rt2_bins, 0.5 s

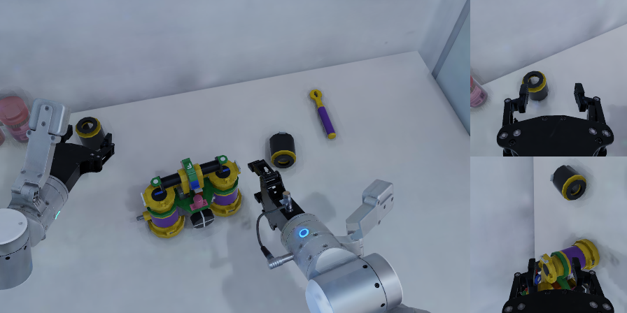R 547 -117 111, 85 15 -50, -49 -9 -87, 48. L 693 136 103, 86 -33 -39, -39 -92 -9, 59. Camera 205 -3 744, 53 -12 -84, -21 -98 0

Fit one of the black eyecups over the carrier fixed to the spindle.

0 128 128 128 128 128 128 75 151 135 114 123 146 168 37
